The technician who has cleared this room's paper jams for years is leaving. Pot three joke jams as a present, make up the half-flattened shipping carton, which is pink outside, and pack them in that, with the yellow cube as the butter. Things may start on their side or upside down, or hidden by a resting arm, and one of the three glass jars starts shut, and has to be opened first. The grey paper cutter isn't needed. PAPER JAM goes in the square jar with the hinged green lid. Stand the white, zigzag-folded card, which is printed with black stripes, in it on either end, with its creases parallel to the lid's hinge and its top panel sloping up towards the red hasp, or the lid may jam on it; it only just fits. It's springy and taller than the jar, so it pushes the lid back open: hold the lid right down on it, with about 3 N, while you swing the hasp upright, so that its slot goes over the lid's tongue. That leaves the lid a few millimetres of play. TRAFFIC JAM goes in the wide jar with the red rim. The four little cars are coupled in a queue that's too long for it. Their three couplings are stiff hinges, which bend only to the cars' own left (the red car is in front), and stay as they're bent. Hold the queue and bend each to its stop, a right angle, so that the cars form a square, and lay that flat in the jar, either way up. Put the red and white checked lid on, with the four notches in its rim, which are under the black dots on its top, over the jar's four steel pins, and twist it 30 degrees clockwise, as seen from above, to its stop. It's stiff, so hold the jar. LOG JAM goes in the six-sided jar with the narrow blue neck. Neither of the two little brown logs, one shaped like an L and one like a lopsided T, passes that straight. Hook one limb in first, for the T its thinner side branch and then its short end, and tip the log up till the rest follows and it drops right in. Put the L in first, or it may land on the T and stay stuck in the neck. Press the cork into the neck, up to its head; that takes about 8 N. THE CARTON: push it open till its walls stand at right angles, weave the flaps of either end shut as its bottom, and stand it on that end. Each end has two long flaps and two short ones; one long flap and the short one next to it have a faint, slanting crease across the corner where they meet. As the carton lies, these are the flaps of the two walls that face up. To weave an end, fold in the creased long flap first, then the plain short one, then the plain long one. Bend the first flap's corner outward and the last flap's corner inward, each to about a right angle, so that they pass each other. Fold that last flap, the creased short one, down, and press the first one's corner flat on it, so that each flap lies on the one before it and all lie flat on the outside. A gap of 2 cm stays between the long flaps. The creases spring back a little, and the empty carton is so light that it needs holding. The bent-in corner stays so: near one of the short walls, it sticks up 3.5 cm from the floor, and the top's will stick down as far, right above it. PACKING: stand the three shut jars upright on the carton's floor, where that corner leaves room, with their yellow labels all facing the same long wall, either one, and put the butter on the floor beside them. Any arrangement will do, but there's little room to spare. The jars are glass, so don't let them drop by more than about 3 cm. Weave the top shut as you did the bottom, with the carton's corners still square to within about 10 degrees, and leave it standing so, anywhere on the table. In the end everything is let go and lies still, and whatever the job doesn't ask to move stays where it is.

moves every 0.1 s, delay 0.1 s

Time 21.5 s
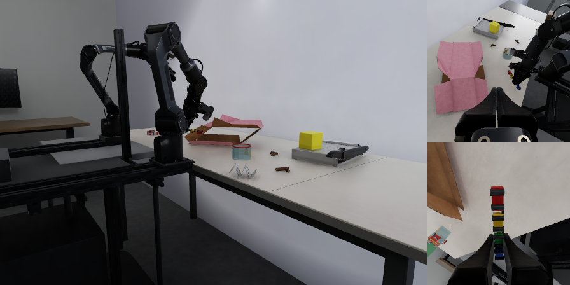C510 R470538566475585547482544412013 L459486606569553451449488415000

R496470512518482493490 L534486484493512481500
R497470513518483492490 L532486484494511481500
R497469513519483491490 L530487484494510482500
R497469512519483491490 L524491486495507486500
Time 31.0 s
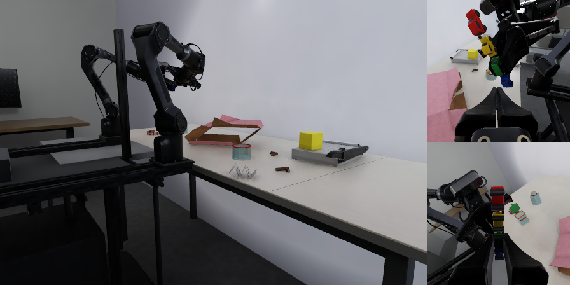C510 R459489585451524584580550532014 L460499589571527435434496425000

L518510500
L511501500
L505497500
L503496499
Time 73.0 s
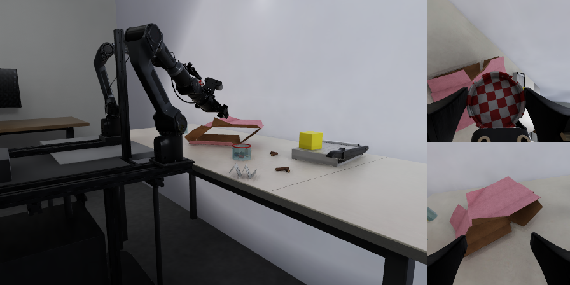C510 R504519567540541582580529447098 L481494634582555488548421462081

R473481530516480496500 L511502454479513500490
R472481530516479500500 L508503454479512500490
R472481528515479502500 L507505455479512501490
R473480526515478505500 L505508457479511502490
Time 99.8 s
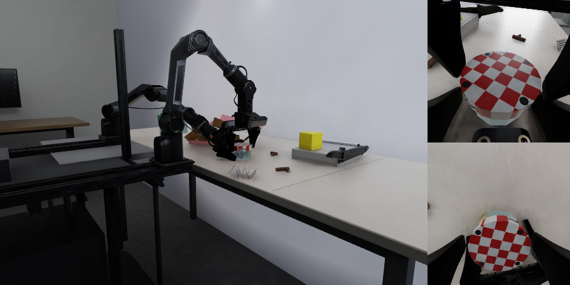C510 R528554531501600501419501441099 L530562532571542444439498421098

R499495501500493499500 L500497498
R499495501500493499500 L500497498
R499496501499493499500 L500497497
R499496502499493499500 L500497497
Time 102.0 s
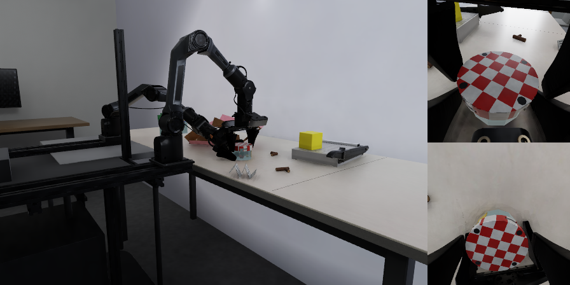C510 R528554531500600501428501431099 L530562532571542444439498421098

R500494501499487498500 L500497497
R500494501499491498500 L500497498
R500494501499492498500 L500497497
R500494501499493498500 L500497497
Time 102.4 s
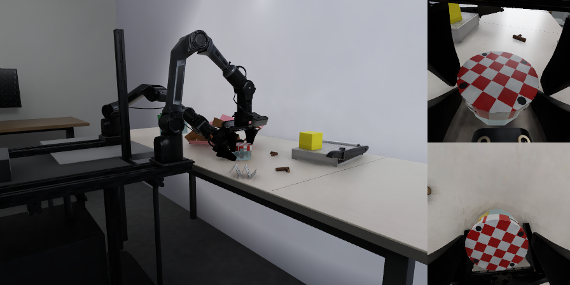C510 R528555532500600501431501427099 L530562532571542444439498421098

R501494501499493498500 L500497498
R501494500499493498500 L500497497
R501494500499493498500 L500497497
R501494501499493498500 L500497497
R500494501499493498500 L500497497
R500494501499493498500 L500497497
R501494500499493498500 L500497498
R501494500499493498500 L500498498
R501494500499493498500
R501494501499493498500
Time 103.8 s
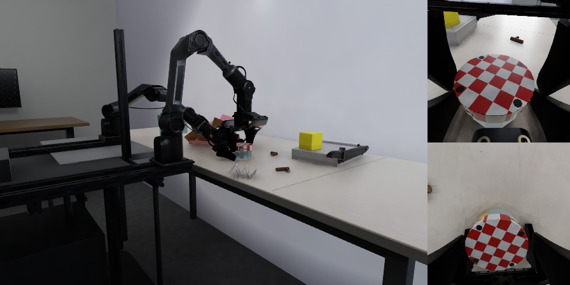C510 R528555532500600500433501426099 L529561531571540442437499422098

R501495500500495498500
R500495501500495498500
R500495501500495498500 L497498504
R500495501500496498500 L494496506
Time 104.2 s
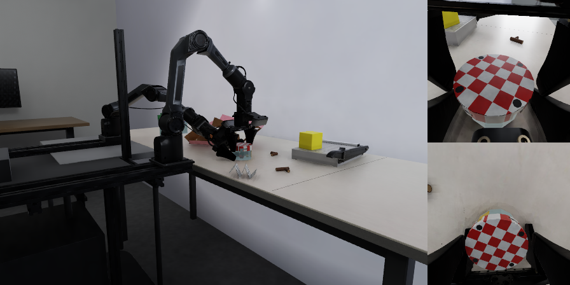C510 R528554532500600500433501425099 L529561531571540442437499422098

R500483501500496499500 L487494511
R500470500500496499500 L484488514
R501468489499493500496 L480483518
R503471477499490500500 L478480521
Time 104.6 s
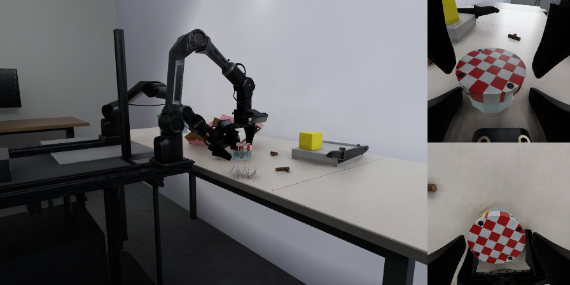C510 R528549531500600500434501425097 L524560534570541442437498423098

R504482465499488502489 L478481522503499500500
R505489459499488502491 L480483522505499500500
R506493456499487502500 L482485521507499500500
R503494469499489502500 L487489516505499500500
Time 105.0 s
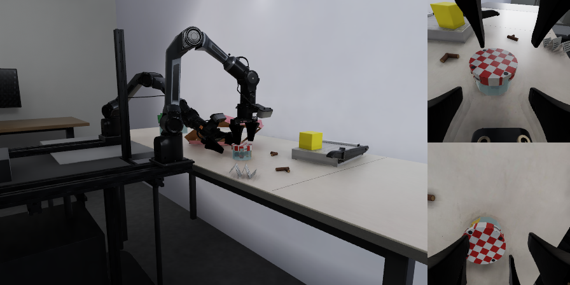C510 R531546519498600500441499419087 L517554541570543444437501422098

R501495469499489502490 L486491519508499501500
R501495464499489502490 L483491524511499502500
R503496457500488502500 L479491529514498503500
R501496466500489502500 L484493524512498502500
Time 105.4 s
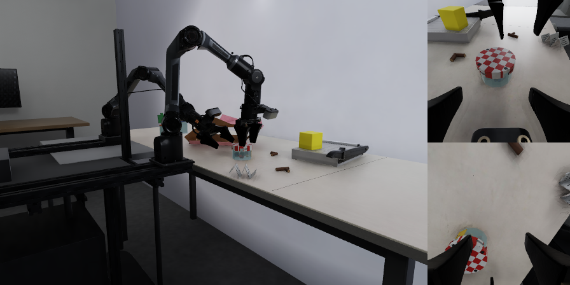C510 R532546508496600500448498415077 L512550546570548448437508423098

R502496466500489502492 L482494526513499502496
R503497463500489502492 L479494529514499503500
R505497458500487502500 L475493534516499504500
R504497467500489501500 L481494528513499503500
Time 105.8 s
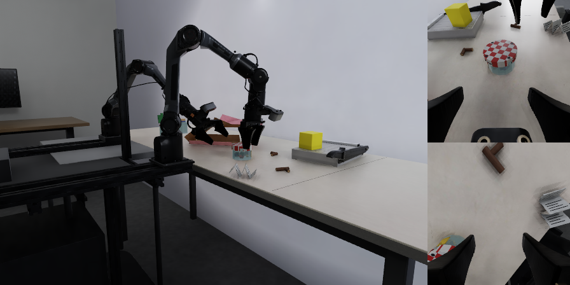C510 R533546496493600501455498411070 L506546554570556455437518424096

R504496467500488501500 L479495530514499503500
R505496463500488501500 L476495534516500503500
R506496457500486501500 L472494539518500504500
R504496469500489501500 L479497530513499504500
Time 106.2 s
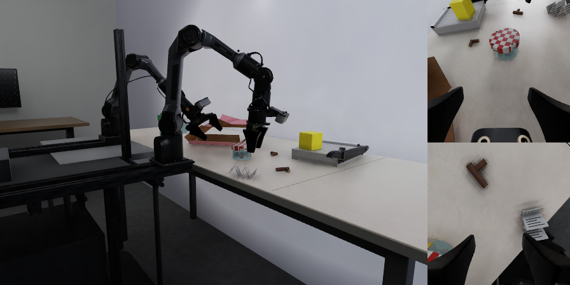C510 R535546484492600502463499407070 L500543563569563464437528428096

R503496474500489500500 L478498531513500504500
R503496475500489500500 L475498534514500505500
R503496472500489500500 L471497540517501505500
R503496479500491500500 L478498532514501505500
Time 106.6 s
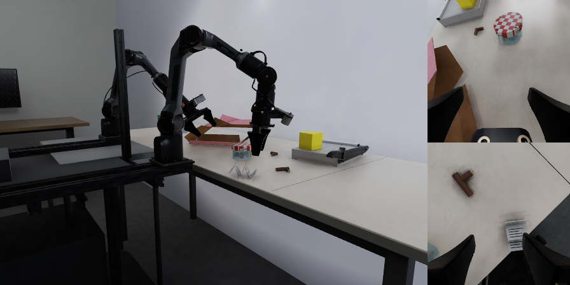C510 R536546475492600503470501405070 L493540573567569473436536432096

R502496484500492500500 L478500533513500505494
R502496486500492500500 L475500536513500507494
R502495486499493500500 L470501541515499508500
R502495489499494500500 L475501533513500506500
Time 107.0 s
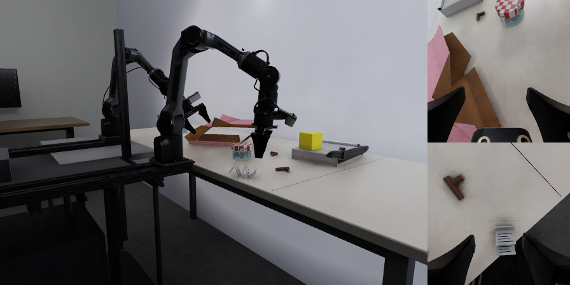C510 R536546471492600503475501403070 L487538583564575482433542439091

R501495493499495500500 L475503533512499507500
R500496496499496500500 L474503537513499508500
R500496497499496500500 L470503542515500509500
R500496498499496500500 L475503534512500508500
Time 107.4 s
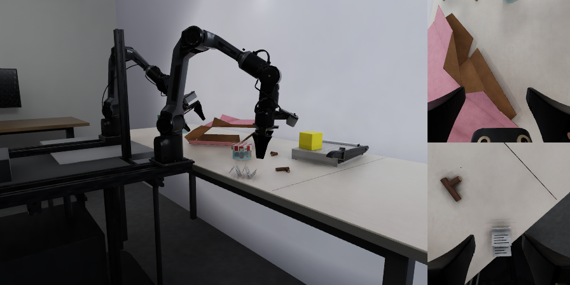C510 R537546469492600503476501403070 L481537593559580492431545444091

R500496498499496500500 L474504534511499509500
R500496498499496500500 L473505537511498510500
R500496498499497500500 L469505542512498512500
R500496498499497500500 L474505534510498510500
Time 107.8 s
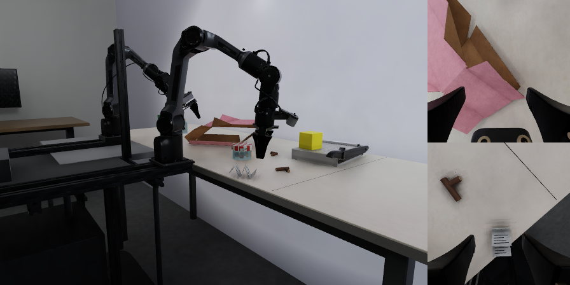C510 R537546469492600503477501403070 L474537603553585501427546449091

R500496498499497500500 L473506534509498511494
R500496498499497500500 L471506536509498512494
R500496498499497500500 L468506541510498514500
R500496498499497500500 L472506533508498512500
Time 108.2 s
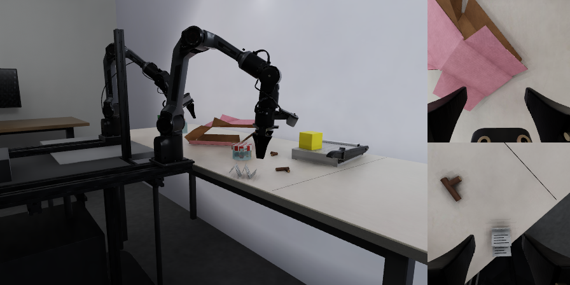C510 R537546469492600503477501403070 L468537614544589510423543452085

R500496498499497500500 L472506533507497513500
R500497499 L470506535507496514500
R501497499 L467506540508496516500
R501498500 L473505531506497513500
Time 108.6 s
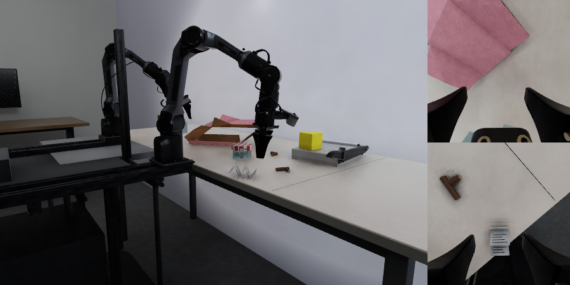C510 R536546469492600503479501402070 L461538625532593518420537453085

R501498500 L473504530505496514500
R500498500 L472503533504495515500
R500498500 L469502538504494517500
R501498500 L474503528503496514500
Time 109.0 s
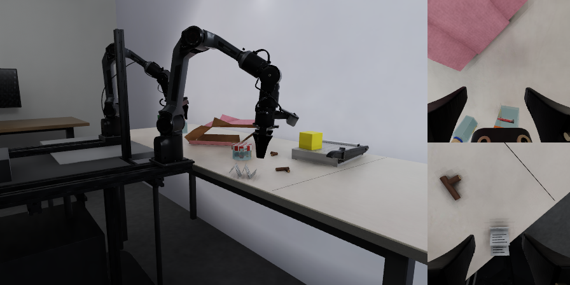C510 R537546469492600503479501402070 L455538635520595523418529450085

R500498500 L473503527501495514500
R500498500 L472503530500494515500
R501498500 L471503533500493516500
R500498500 L474503525500495514500
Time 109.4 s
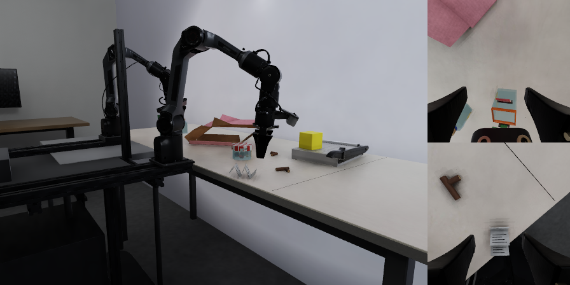C510 R537546469492600503479501402070 L448538645507597524418520446085

R500498500 L476503520499496513500
R500498500 L478502517498496512500
R501498500 L479501516498496511500
R500498500 L481501514498496510500
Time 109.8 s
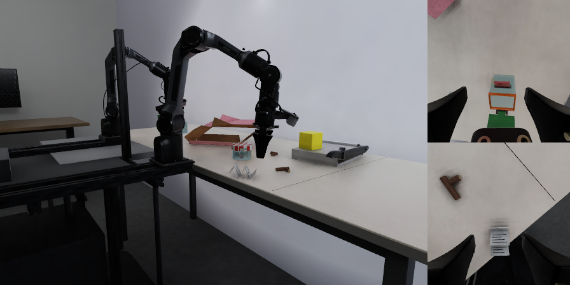C510 R537546469492600503479501402070 L444538652497597523419512442085

L483501511498496509500
L486502506499497507500
L486502505499498507500
L486502505499498506500
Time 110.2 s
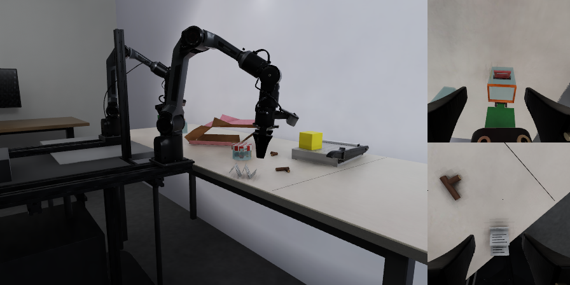C510 R537546469492600503479501402070 L441538655493597522421508440085

L486501506498498507500
L486501506498497507500
L486501506498497507500
L487501503499498506500
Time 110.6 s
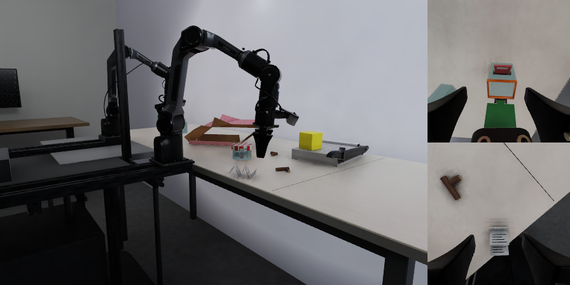C510 R537545469492600502479501402070 L440538657490597521422505438085

L489502501499499505500
L490502499499499505500
L491502499499499505500
L491502499499499505500
L491502499499499505500
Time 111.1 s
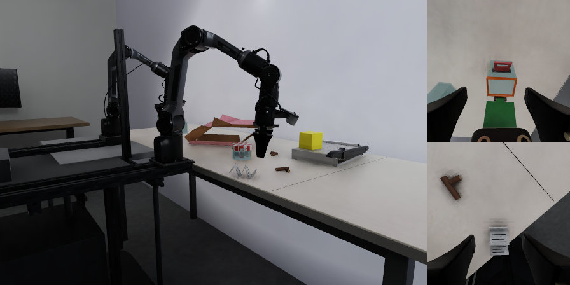C510 R537545469492600502479501402070 L439538658489597520422504438085

L490502499499499504500
L490502499499499504500
L491502499499499504500
L491502498499499504500
L491501498499499504500
L491501499499500504500
L491501499499500504500
L485510500499499506500
L479518501499499508500
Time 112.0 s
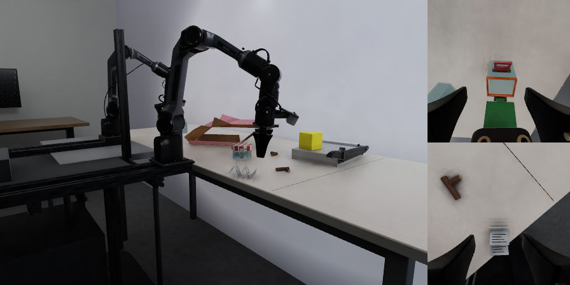C510 R537545469492600502479501402070 L439538658489597520422504438085

L478527502499499508500
L481530503499499506500
L486527504500500504500
L488519503501499504500
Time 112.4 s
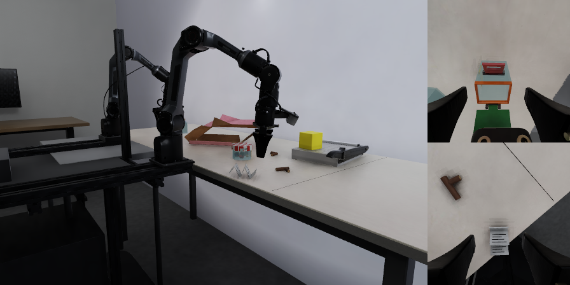C510 R537545469492600502479501402070 L435546658485597518422499437085

L492515503501499503500
L495513503501499501500
L496513503
L495512503501500501500
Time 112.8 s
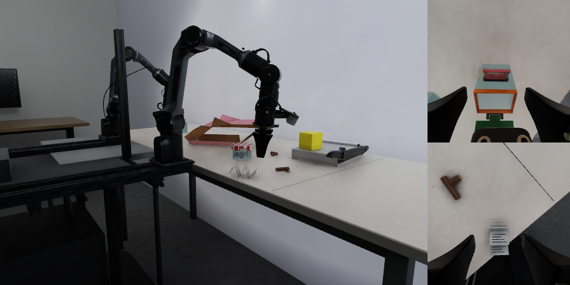C510 R537545469492600502479501402070 L436550659486597519422501437085

L494510502
L491510502
L490511502500499504500
L488512502500499504500
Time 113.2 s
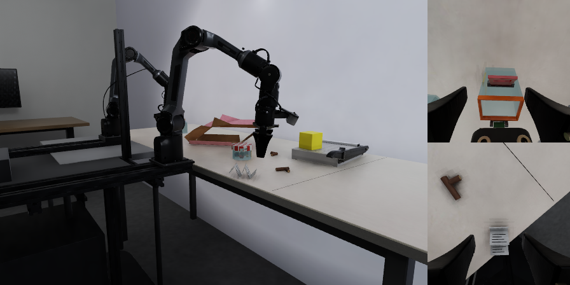C510 R537545469492600502479501402070 L437552659488597519422503438085

L488510501500499504500
L489507501500500504500
L490505500500500504500
L490504500500500504500
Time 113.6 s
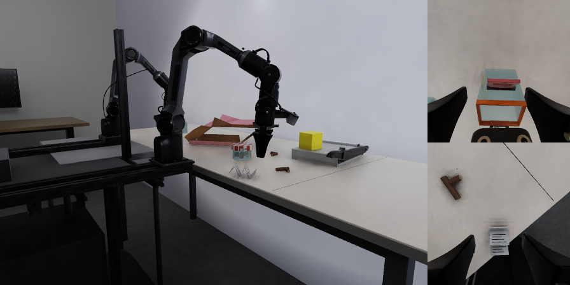C510 R537545469492600502479501402070 L437553660488597519422503437085

L490504500500500504500
L490504500500500504500
L490504500500500504500
L490504500500500504500
L490504500500500504500
L491503500500500503500
L494502500
L497501500
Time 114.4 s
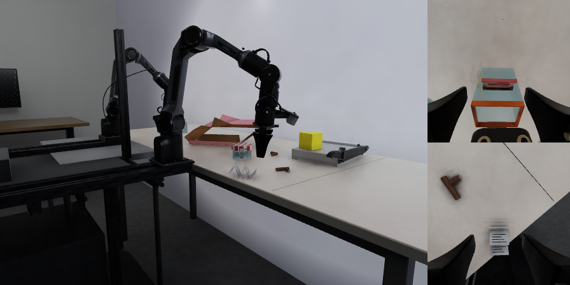C510 R537545469492600502479501402070 L435554660486597519422501438085

hold
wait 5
L500500500500499500494
L500500500500500500494
L500500500500500500488
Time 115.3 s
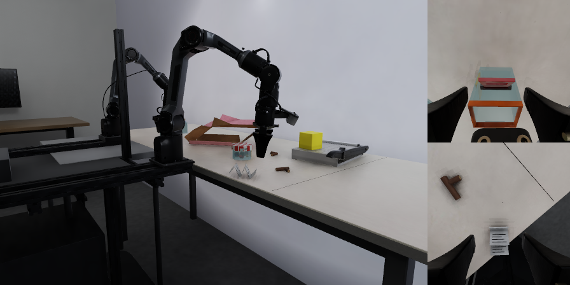C510 R537545469492600502479501402070 L435554660485597519422501437080

L500500500500500500488
L500500500500500500488
L500500500500500500488
L500500500500500500488
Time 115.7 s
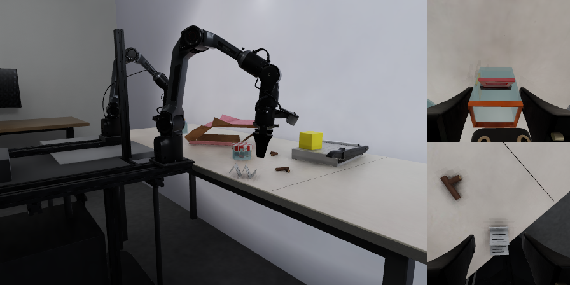C510 R537545469492600502479501402070 L435554660485597519422501437062

L500500500500500500488
L500500500500500500488
L500500500500500500488
L500500500500500500494
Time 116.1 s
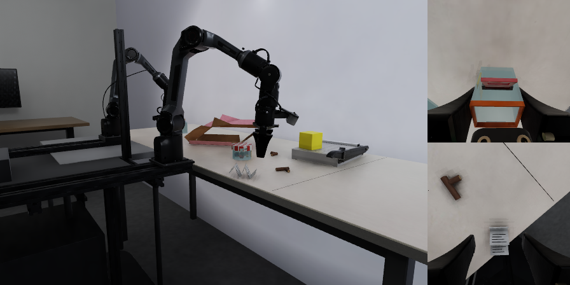C510 R537545469492600502479501402070 L435554660486597519422501437055

L500500500500500500494
L500500500500500500494
L500500500500500500504
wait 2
L501492496
L502485493500501499500
L506482480500504499500
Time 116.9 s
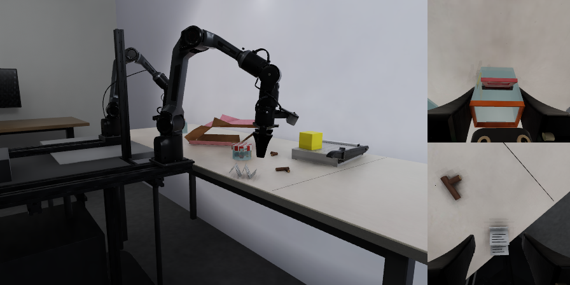C510 R537545469492600502479501402070 L434554660485597519422501437055

L511480467501507498500
L512483465500508497500
L511488462500508498500
L510491459499508499500
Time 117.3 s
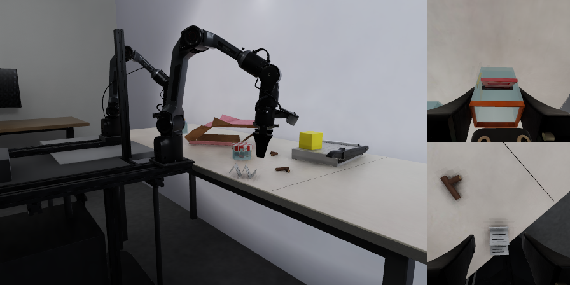C510 R537545469492600502479501402070 L438549650489597521417503445055

L511493455499509500500
L507494468499506500500
L507495468499506500500
L510497464499507501500
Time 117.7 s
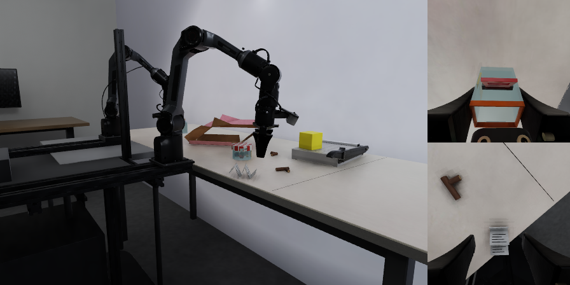C510 R537545469492600502479501402070 L441549639491597522412502452055

L512498457500508501500
L510498468500505501500
L509498470499505501500
L508498471499505501500
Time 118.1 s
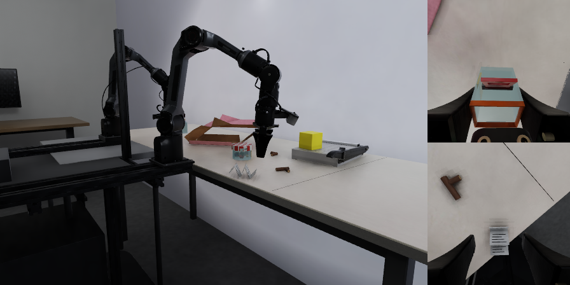C510 R537545469492600502479501402070 L444550628491597523408501460055

L509498470499505501500
L508497472500504500500
L506500478
L505502482500502500500
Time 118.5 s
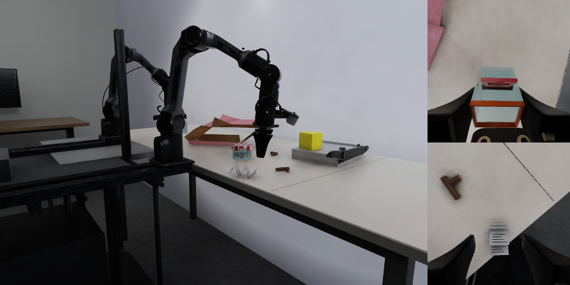C510 R537545469492600502479501402070 L447551620492597523406501465055

L504503486
L505502488
L506500490
L506502492
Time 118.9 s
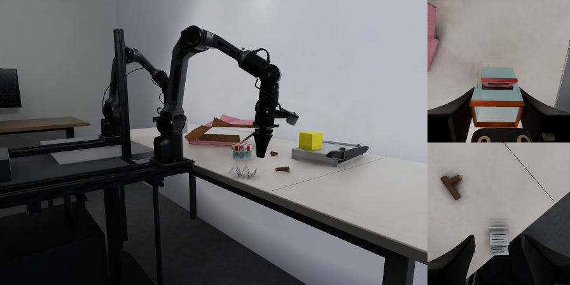C510 R537545469492600502479501402070 L446553618490597524406499465055

L506503493
L506505493
L505503494
L504501494
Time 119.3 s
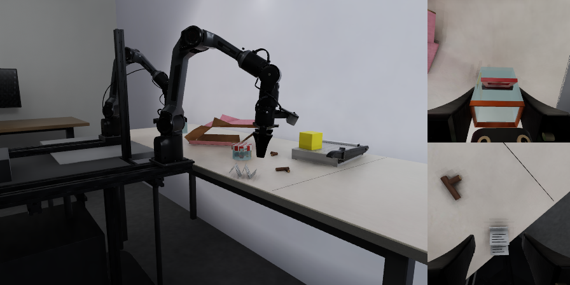C510 R537545469492600502479501402070 L447554617491597524406500465055

L503500495
L503500495
L502500495
L502500495
L503500495
L503500495
L503500495
L503500495
L503500495
L503500495
L502500496
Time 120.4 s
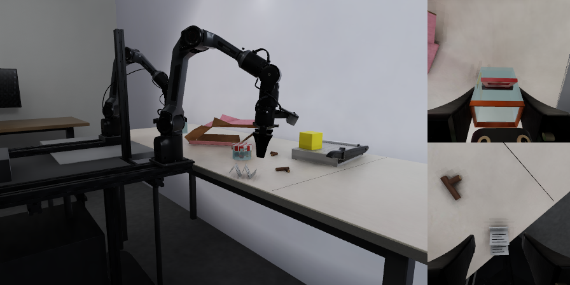C510 R537545469492600502479501402070 L447554617491597524406500465055

L502500498
hold
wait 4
L501500499499501500531
L501500499499501500531
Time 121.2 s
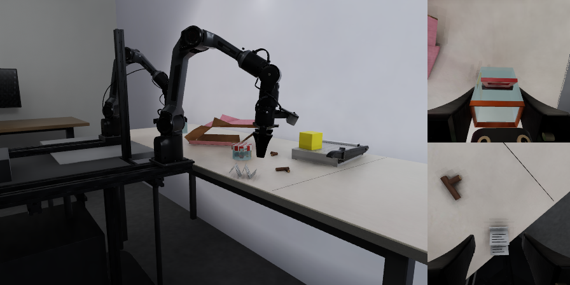C510 R537545469492600502479501402070 L447554616491597524406500465065

L500500500500501500519
hold
hold
hold
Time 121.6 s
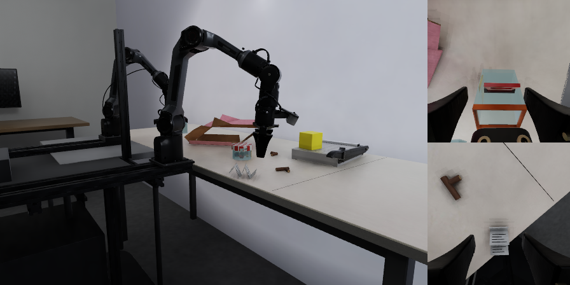C510 R536545469492600502479501402070 L448555616493597523406501467083

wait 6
R498508500501500502500
R496516500501500505500
R494524501502501507500
R493528501502501508500
R494526500502501508500
R497520500501501505500
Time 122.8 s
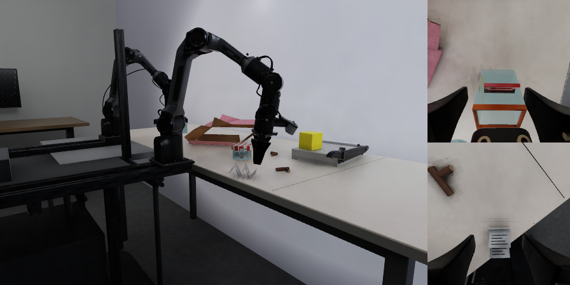C510 R533552469483598505480501402070 L448555616493597523406501467083

R498517500501501504500
R499514499500501503500
R498514499500501503500
R499513499500501503500
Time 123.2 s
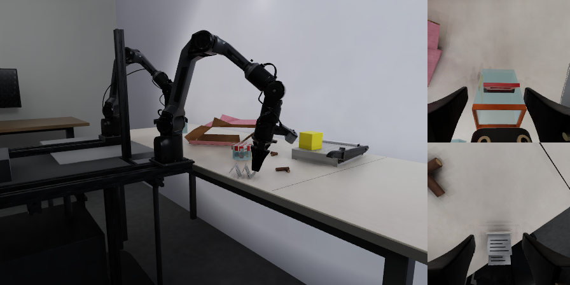C510 R533556469479598506479501402070 L448555616492597523406500467083

R499513500500501503500
R499513500500501503500
R499512500500501503500
R500509500
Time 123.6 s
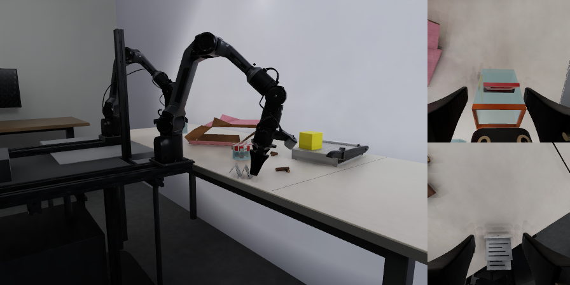C510 R531559469476597506479501402070 L448555616492597523406501467083

R501506499
R502504499
R502504499
R502504499
R502504499
R502504499
R502504499
